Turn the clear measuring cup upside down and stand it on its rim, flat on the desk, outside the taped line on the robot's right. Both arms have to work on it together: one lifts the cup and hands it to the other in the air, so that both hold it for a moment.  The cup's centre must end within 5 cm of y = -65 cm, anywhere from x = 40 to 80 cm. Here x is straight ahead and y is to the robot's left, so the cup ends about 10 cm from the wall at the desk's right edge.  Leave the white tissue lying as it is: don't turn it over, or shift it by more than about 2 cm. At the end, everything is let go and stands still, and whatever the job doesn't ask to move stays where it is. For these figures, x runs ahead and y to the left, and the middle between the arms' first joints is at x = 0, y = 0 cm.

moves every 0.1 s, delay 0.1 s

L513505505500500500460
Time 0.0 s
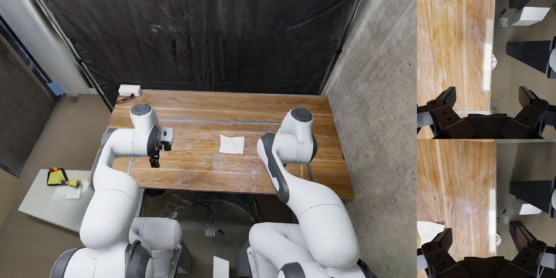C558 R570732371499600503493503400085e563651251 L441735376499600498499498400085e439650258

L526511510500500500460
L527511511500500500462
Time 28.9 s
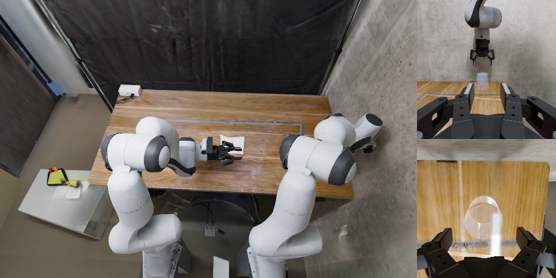C558 R665776397500600500496500400085e578659336 L537757394600500496496500400036e441657340

hold
hold
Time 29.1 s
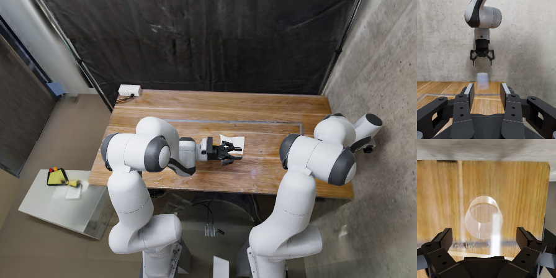C558 R665776397500600500496500400085e578659336 L537757394600500496496500400036e441657340

done
